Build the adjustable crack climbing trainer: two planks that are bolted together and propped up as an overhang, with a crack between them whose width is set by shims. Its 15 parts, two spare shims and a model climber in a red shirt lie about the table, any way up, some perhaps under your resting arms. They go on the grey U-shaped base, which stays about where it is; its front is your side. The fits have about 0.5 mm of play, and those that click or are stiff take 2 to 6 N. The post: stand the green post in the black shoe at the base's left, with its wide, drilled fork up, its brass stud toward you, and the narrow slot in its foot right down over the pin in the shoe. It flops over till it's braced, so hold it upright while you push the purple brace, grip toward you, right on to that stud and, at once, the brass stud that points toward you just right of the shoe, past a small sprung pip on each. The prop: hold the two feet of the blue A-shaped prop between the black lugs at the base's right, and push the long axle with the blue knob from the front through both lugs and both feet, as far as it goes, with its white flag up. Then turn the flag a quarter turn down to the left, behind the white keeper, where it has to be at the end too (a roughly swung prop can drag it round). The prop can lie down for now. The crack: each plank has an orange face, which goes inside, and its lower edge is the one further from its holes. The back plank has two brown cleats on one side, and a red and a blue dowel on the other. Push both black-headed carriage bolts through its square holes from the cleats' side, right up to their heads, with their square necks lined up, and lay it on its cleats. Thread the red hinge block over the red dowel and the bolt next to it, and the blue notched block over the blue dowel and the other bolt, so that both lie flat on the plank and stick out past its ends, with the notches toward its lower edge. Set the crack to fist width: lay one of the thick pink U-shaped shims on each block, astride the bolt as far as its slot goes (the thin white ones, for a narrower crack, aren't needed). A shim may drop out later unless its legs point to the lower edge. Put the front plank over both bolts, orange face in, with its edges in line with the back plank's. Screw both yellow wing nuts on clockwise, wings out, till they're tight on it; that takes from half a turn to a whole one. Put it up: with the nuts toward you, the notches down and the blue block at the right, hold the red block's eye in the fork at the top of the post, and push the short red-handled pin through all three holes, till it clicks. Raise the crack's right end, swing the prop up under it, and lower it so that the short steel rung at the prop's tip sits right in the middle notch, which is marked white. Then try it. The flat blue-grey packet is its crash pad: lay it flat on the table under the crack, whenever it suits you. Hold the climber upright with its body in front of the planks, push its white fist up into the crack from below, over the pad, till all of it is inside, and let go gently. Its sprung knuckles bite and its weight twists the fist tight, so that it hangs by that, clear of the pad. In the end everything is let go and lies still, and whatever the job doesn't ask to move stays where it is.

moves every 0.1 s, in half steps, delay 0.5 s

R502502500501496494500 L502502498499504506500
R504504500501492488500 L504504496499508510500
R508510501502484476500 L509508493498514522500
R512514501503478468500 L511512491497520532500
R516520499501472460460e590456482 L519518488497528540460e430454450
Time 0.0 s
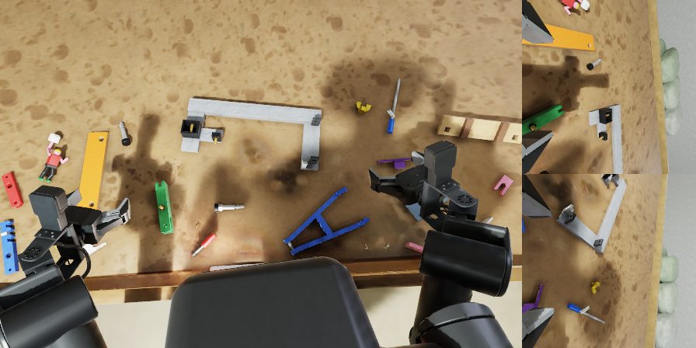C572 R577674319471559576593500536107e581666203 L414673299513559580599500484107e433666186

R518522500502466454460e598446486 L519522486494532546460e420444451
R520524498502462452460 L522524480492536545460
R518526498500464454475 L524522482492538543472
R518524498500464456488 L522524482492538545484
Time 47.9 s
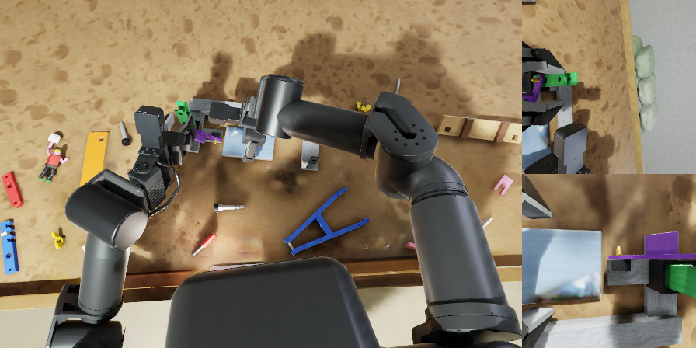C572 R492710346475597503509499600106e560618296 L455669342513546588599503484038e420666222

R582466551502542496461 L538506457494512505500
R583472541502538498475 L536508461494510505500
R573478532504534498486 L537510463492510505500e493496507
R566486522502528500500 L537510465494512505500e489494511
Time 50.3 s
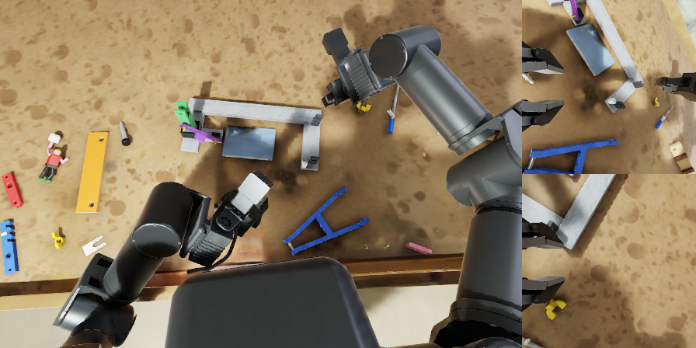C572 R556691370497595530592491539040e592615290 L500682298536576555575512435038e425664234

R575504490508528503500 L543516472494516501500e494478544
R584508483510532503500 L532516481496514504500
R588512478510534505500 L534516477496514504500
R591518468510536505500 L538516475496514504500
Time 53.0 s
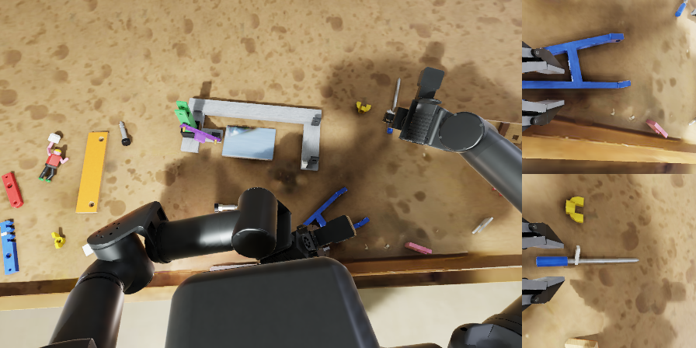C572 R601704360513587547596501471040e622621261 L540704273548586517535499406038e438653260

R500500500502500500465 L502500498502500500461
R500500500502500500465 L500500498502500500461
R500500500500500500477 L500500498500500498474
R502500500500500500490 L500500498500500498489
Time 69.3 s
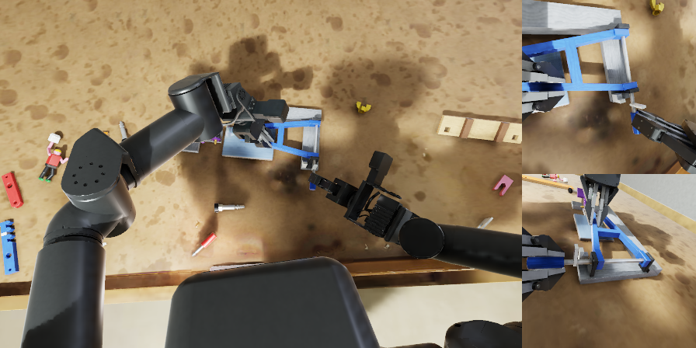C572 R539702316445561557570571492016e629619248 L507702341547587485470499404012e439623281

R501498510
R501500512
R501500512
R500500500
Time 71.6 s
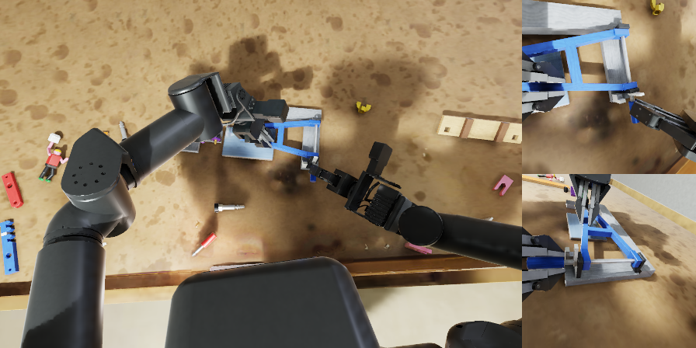C572 R539702321445561557570571492016e628620250 L507702341547587485470499404012e439624281

R500500500499500492490 L500514500499498488490
R500500500497500486490 L502512500499498488490
R498500500496500476490 L500508500499500494490
R498500500497500466490
R498498500495500463490
R498498500495498463490
R498498500495498461490
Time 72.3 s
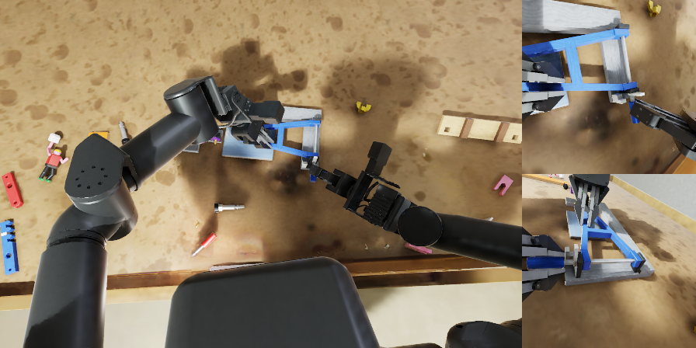C572 R539702321447563556573568492016e628620251 L507704341552584485470501404012e439625280

R496498500495500461490
R496500500495500463490
R496500500495498463490
R496500500497498464490
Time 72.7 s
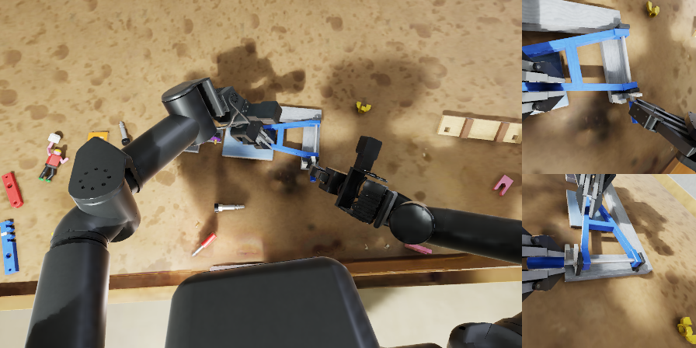C572 R539702321465576555587548490016e626621254 L507705341554583484471501404012e439627280

R496500500497498466490
R496500500496498474490
R496500502497500484490e475498530
R498500502499500492490e488494519
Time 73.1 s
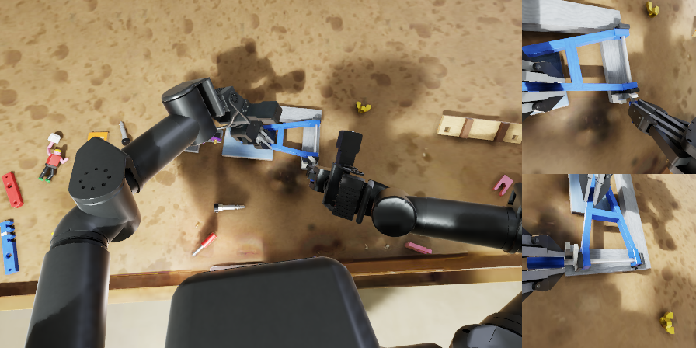C572 R539702321488585552597521488016e620624261 L507705341554583484470501404012e439627280

hold
hold
hold
R500500500500498500514 L500500500500500500514
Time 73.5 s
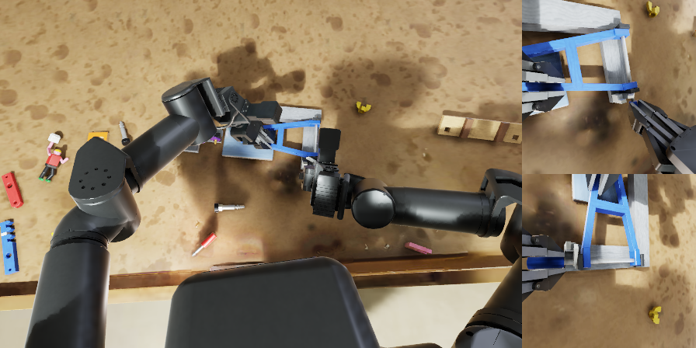C572 R539702321507587550599499488016e614627268 L507705341554583484470501404012e439626280

R500500500500498500512 L500500500500500500514
R500500500500500500509 L500500500500500500511
hold
hold
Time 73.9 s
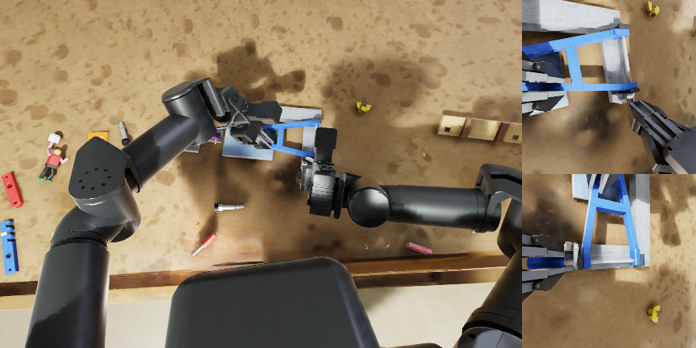C572 R539702321509587549599497488016e612627270 L507705341554583484470501404012e440626280

hold
hold
hold
hold
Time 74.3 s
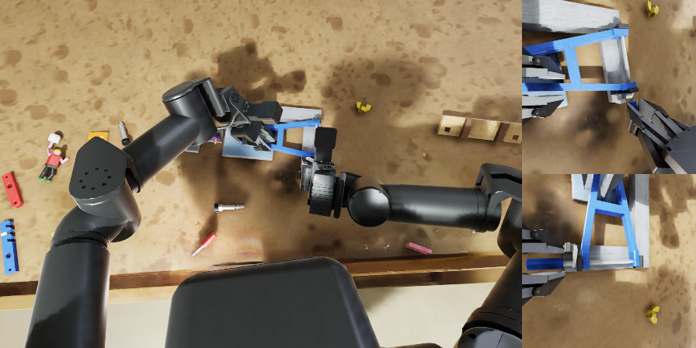C572 R539701322508587549599497489026e613626270 L508705341554583484470501405024e439626280

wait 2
R500502498501500506500 L494488501
R500502500501500512500 L486478505
R504500498502500524500 L473458510
R506498501505500537500 L465446513
R510500499505502541500 L467430509506500503524
R510502499504502543500 L476422504510502503524
R510502497504502543500 L476434500516506505515
R510502497504502543500 L470452499519508510500
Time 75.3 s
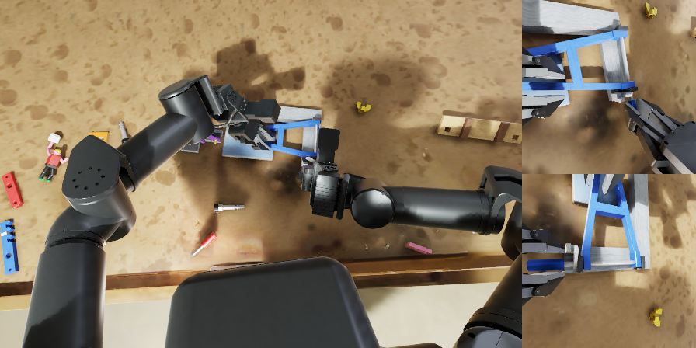C572 R538702322499586550599508489027e616625267 L505701341554583483470500405024e435624280

R510504497504500543500 L448466493525510514500e435478480
R510504497504500543500 L432472492531512517500e426480471
R510504499503502536500 L420474491529514517500
R510506499501502530500 L414478491528514519500
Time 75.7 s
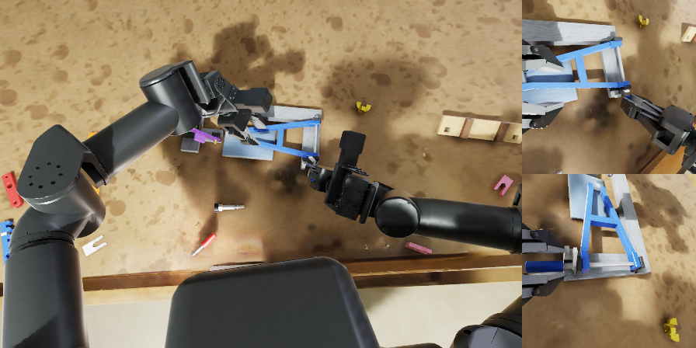C572 R538701322475581553593536490027e623622259 L500689342552584487469505405045e426618280

R508504501502502522500 L414482493527514518500
R508504501501502512500 L416486491525514518500
R506502501 L428488494521510516500
R506502501 L436492492517508516500
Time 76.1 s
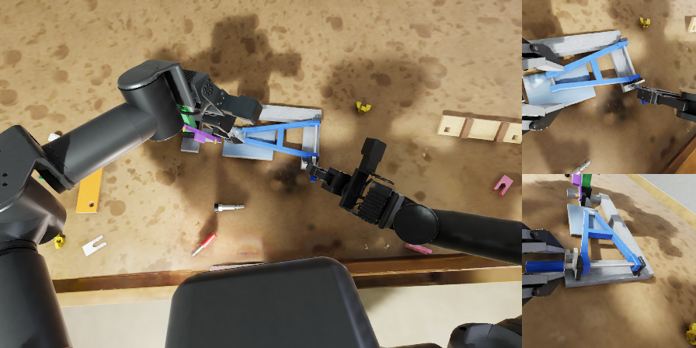C572 R538701321448565556574566492027e627619252 L487681340541591501458520412047e411611275

L440494495515510515500e467498469
L438494495515510515500e467502467
L444496493513508513500
L451498492511508511500
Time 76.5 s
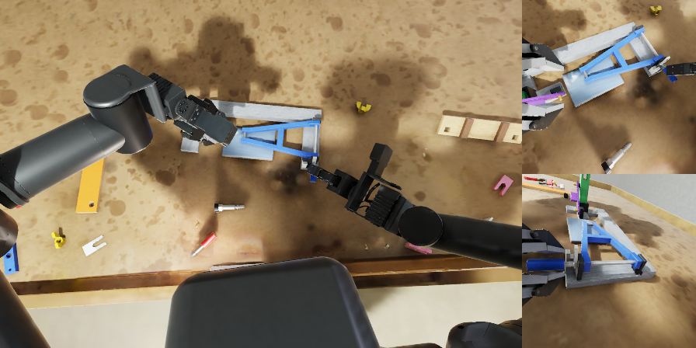C572 R539702321442558557566574492027e628619250 L471678339530594515447529421047e400606268

L448498493511508513500
L446498495513506513500
L444498497513508515500
L442500495511508515500
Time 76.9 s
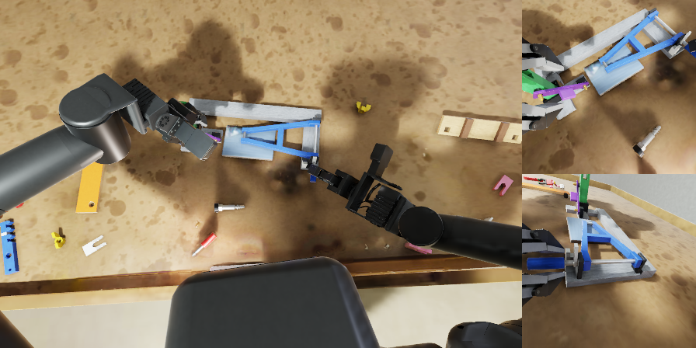C572 R539702321442558557566574492027e628619250 L460677338521595523439531428047e393605263

L444500495511508515500
L448502495511508515500
L444502497513508517500
L436504496512508519500
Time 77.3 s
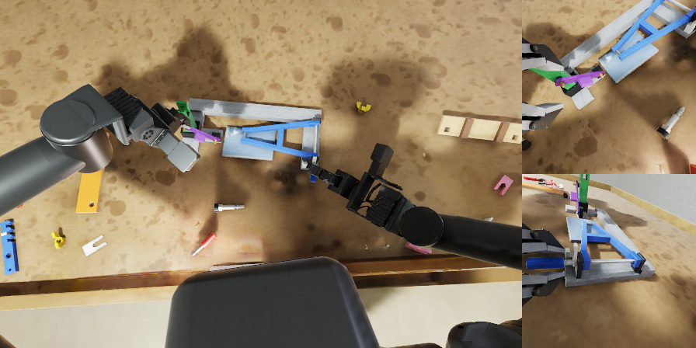C572 R539702321442558557566574492027e628619250 L450677337514594531431531435047e388603257

L430506496512510521500e479508462
L428508496514510523500e481510462
L424516495512510523500
L424520495512512525500
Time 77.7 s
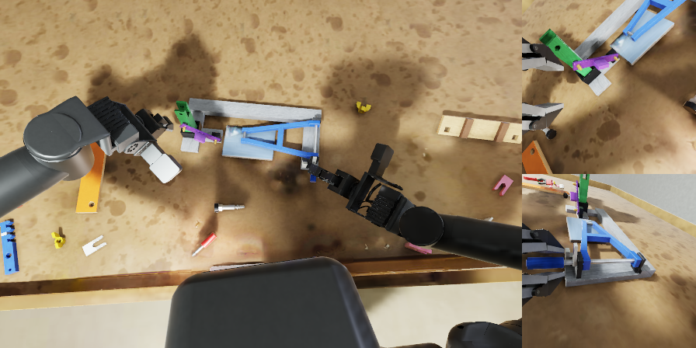C572 R539702321442558557566574492027e628619250 L437677337504592540423528443047e384602250

L422526501514510529500
L423534503513510533500
L447544505510510527500
L465548507506506519500
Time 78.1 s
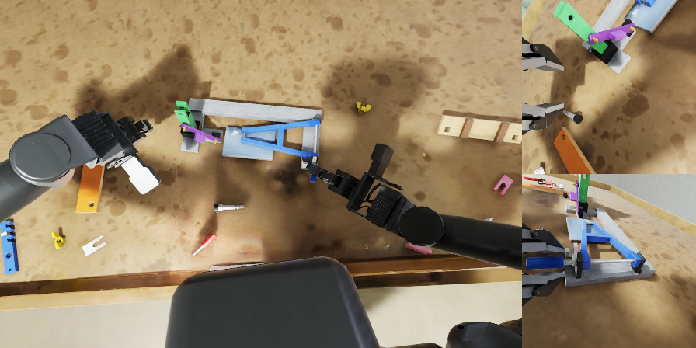C572 R539702321442558557566574492027e628619250 L424677337494587548415521451047e381602245

L483554513503502510500
L491564515
L495554514
L495542508
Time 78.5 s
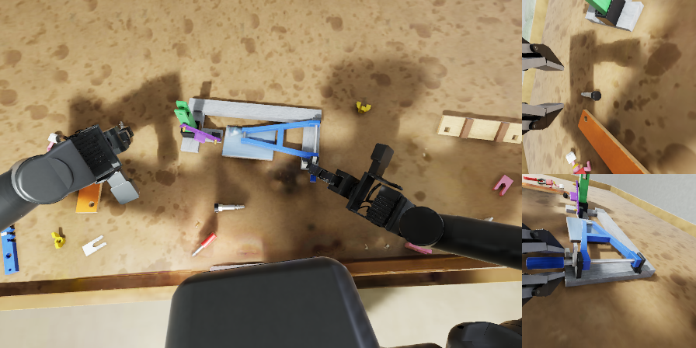C572 R539702321442558557566574492027e628619250 L407683339479578559408504461047e379604241

L500522504e506518505
L500508500e502514498
L500502500
hold
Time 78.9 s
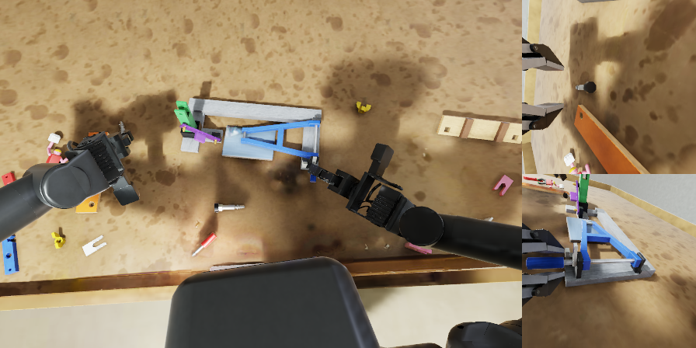C572 R539702321442558557566574492027e628619250 L405693341476576561407501462047e381607244

hold
hold
hold
hold
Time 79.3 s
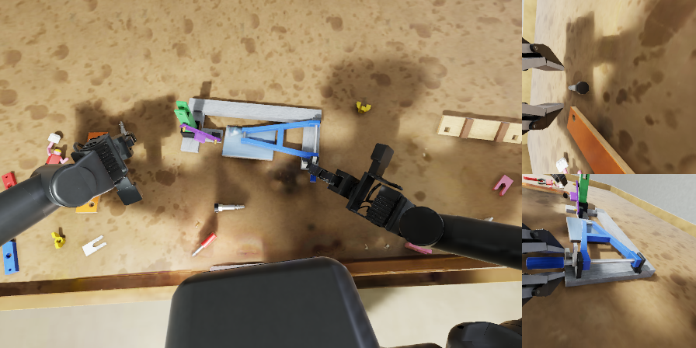C572 R539702321442558557566574492027e628619250 L405696342476576560407501462047e382610245

hold
R498500500501500508506 L497514508502500502500
R496502500503500514506 L494528518
R496506498502500518505 L494540522504500502500
R493506493502500522500 L490546525506500505500
R493510493500500522500 L494544518
R493510493500500522500 L497536510
R493508493502498524500 L497528510
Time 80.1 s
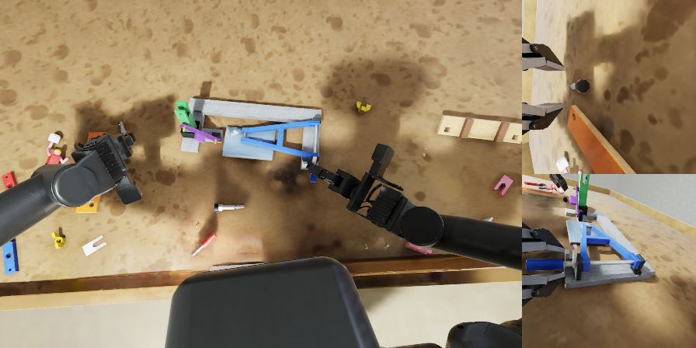C572 R539702322439555558563577493030e628620250 L404698344475575561408500462047e383611246

R493510491502498524500 L497526508
R493510493500500518500 L500516504
R493508493501500514500 L502506500
R492504495501498508500
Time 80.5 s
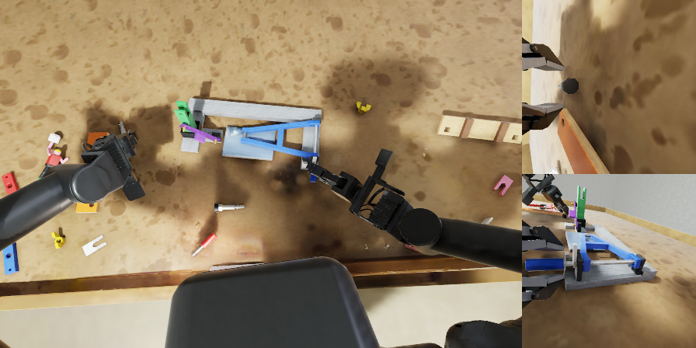C572 R539702321432543559550586494033e628622250 L402706348473573563408499462047e386615250

R494504497
R494500499500500500472 L502500502500500500462
R494498497500500500472 L502500502500500500462
R494498497500498502482 L500500500500500500474
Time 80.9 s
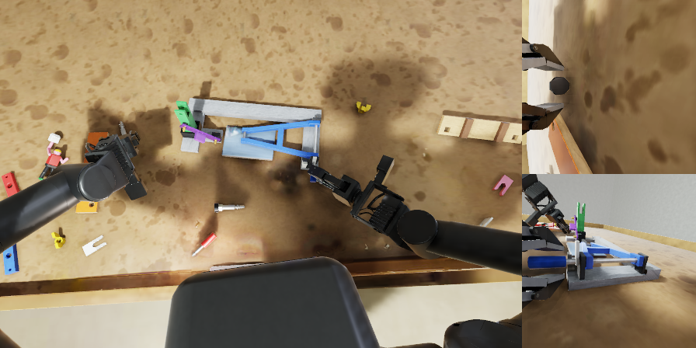C572 R538703321426530560535594497033e626625250 L401709349473573563408499462047e388617252

R496504498498498500489 L500500500500500500487
R496504498498500500489 L500500500500500500487
R496504498498500500489 L500500500500500500487
R496504498
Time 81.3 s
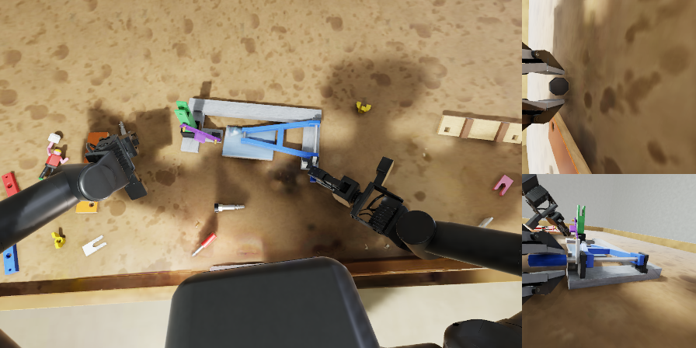C572 R538703321425529560534594497020e626626250 L402709350473573563407499462030e388617252

R496504498
R496502498
R496502498
R496504498
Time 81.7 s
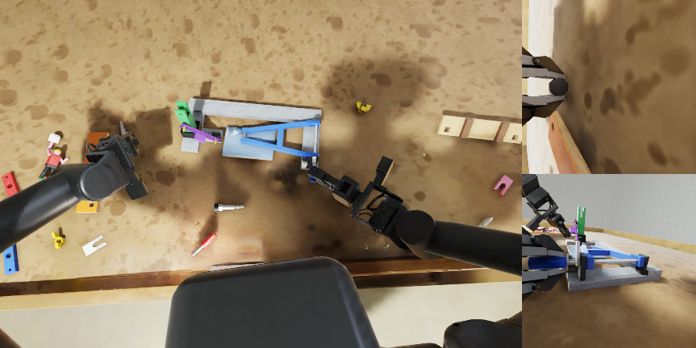C572 R538703321425529560533594497017e626625250 L402709350473573563407499462024e388617252

R496504498
R496504498
R496504498
R496504498
R496504498497500484490
R498504496495500469490
R500500500500500500490
R500500500500500500490
R500504500499500490490
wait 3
R500500498
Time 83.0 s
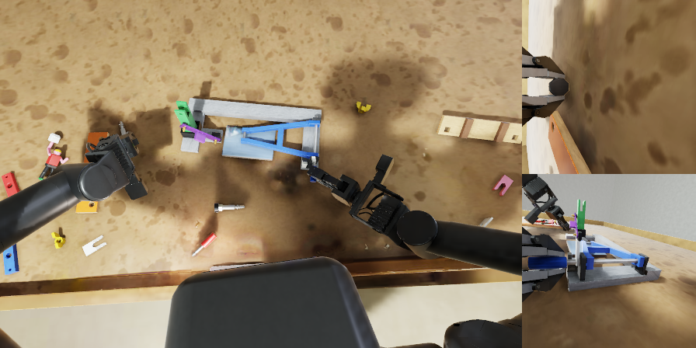C572 R538703321428535560541591496017e626624250 L402709350473573563407499462024e388617252

R500498498
R502498498499500492490
R500500500499500486490
R496502502497500484490
R498502502498500482490
R500498498498500476490
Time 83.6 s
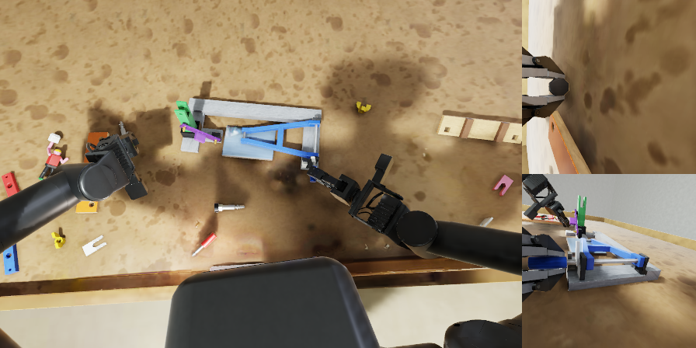C572 R538703321429537560544590496017e627624250 L402709350473573563407499462024e388617252

R505496494496500474490
R505496494496500474490
R502498500498500474490
R500500504498500474490
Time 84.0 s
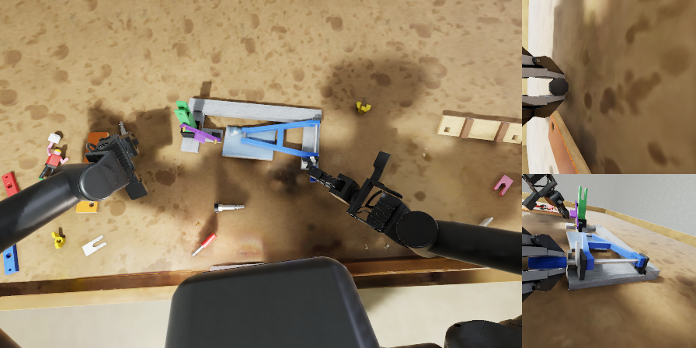C572 R538703321433545559552585495017e627622250 L402709350473573563407499462024e388617252

R497502506496500474490
R497504506496500474490
R498502502498498474490
R500500500498498472490
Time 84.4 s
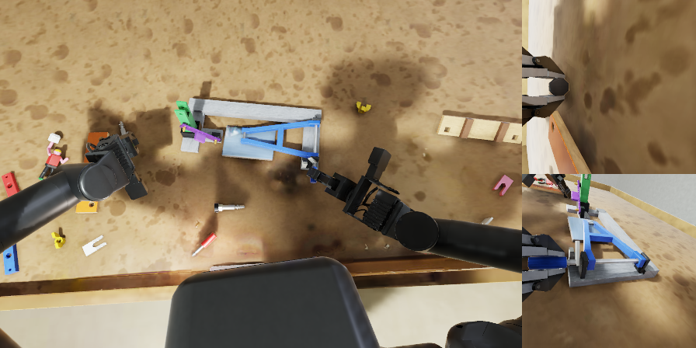C572 R538703320443559558568573493017e627621251 L402709350473573563407499462024e388617252

R500498496496500472490
R500496496496500474490
R500500500496500474490
R500504504498500474490
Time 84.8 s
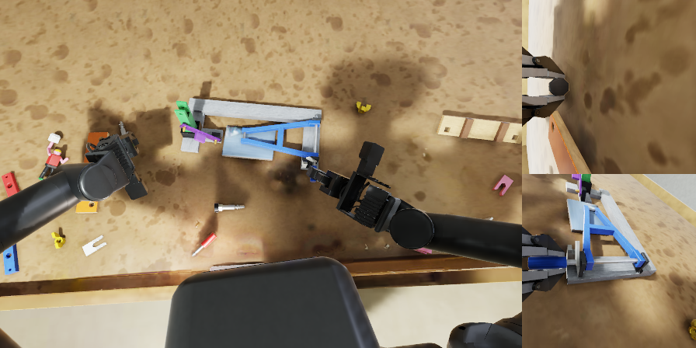C572 R538704321456570557581558491017e626621253 L402709350473573563407499462024e388617252

R497506506498498474490
R500504504496498472490
R500500500496500472490
R500498498496500474490
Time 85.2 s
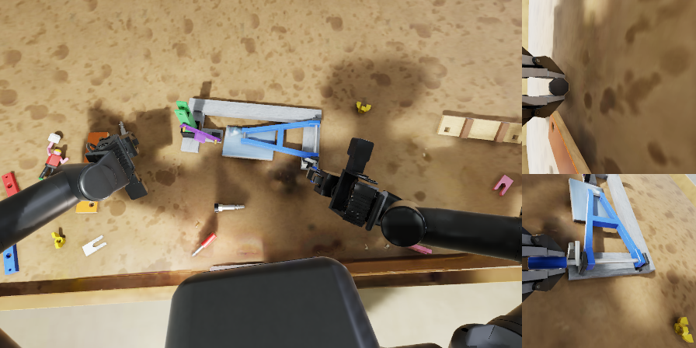C572 R538704320472579555591540490017e624622257 L402709350473573563407499462024e388617252

R500498498496498474490e473500536
R500502502498498472490e466502539
R499504506498498472490
R500504504498500472490
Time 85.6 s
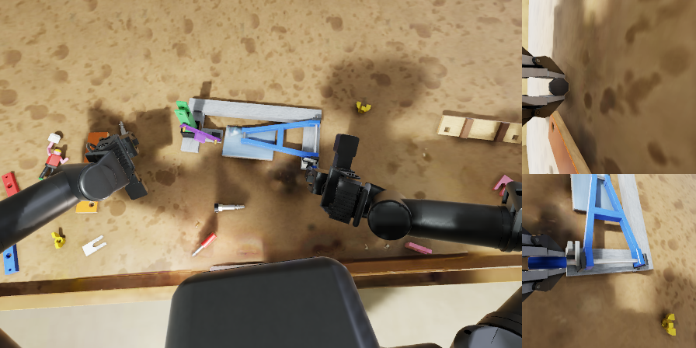C572 R539704321491584553598518489017e619625264 L402709350473573563407499462024e388617252

R500502502496500472490
R500500500496498474490
R500500500496498474490
R500500498497498484490e474492526
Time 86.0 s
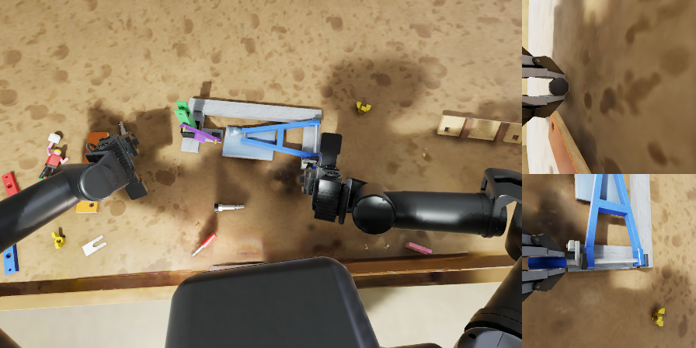C572 R539704320505586551599500489017e613626269 L402709350473573563407499462024e388617252

R498502500e489490515
hold
R498502498
R500500500
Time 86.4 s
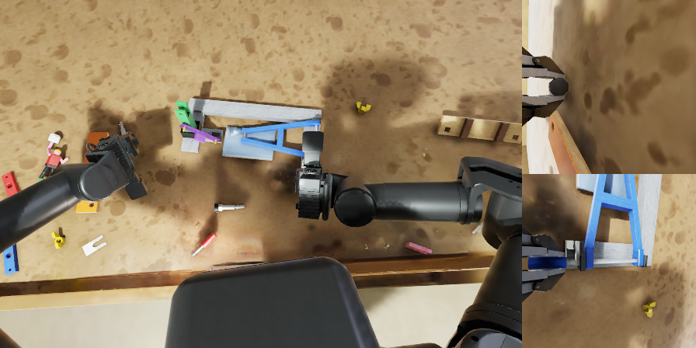C572 R539703321524584549597478489017e606627276 L402709350473573563407499462024e388617252

hold
hold
hold
hold
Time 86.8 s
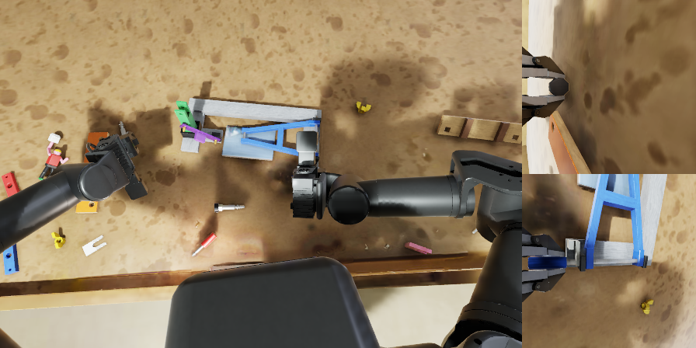C572 R539704321526583549596476490017e604627278 L402709350473573563407499462024e388617252

hold
hold
hold
R500500500500500500520
R500500500500500500520
R500500500500502500516
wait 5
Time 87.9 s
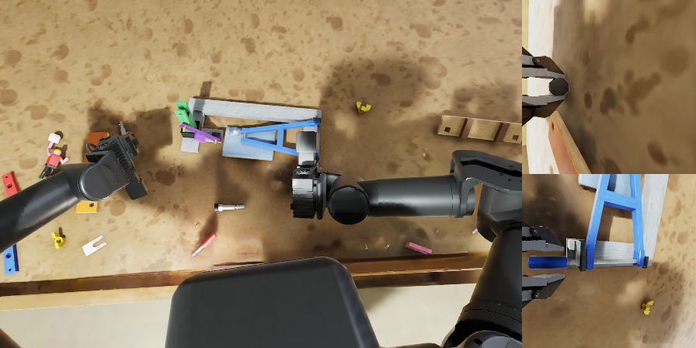C572 R540704321526583548596475490035e604626278 L402709350473573563407499462024e388617252

hold
hold
hold
R497488494
R493478487
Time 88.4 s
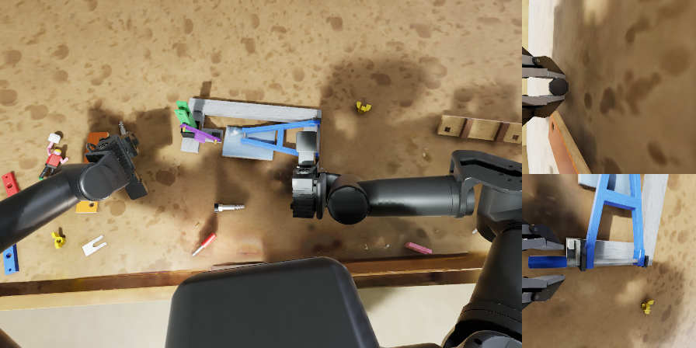C572 R540704321527583548596475490036e604626278 L402709350473573563407499462024e388617252

R486460479
R484450475
R483446484504500504500
R487452491503504510500
R483464488500514522500
R479470492497522530500
R469476489495524536500e506488501
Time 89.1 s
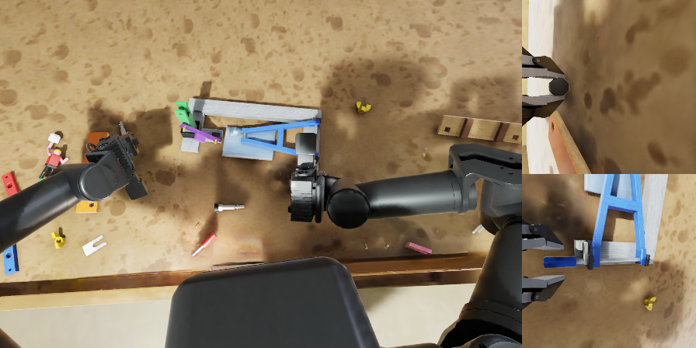C572 R538699316527584547596476488036e603622281 L402709350473573563407499462024e388617252

R461480487495526536500e497488506
R461482489495522530500
R459488486493520530500
R463492485492520527500
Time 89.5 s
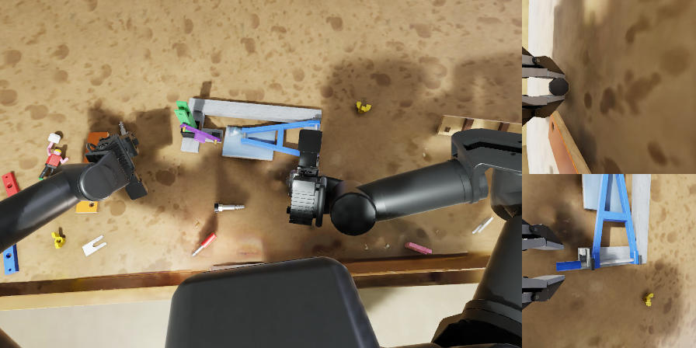C572 R533690314519587545597490479036e602614285 L402709350473573563407499462024e388617252

R463494485492518523500e483500511
R465494487492516521500e481494514
R469492491494514520500
R473496492494514518500
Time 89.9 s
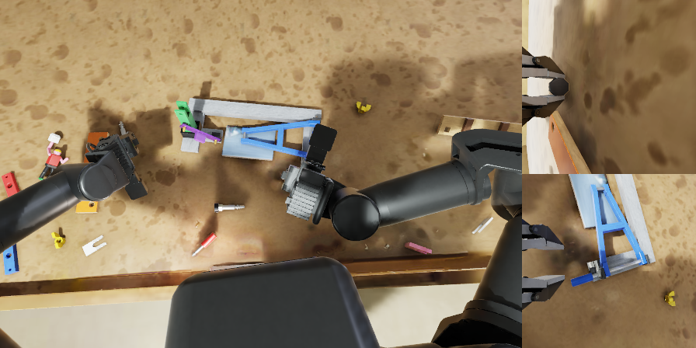C572 R526687312506592539593509463036e602614285 L402709350473573563407499462024e388617252

R473500490493514515500
R471500489493514515500e483510507
R469498489492514517500e486510505
R469496491492514517500
